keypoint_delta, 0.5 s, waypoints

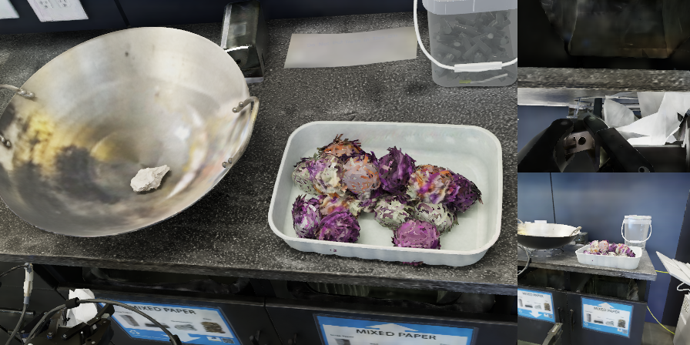R -458 839 425, 21 47 86, -97 3 23, 61. Camera 873, -17 78 61, 98 21 0

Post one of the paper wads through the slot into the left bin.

R505656552451470527529466505
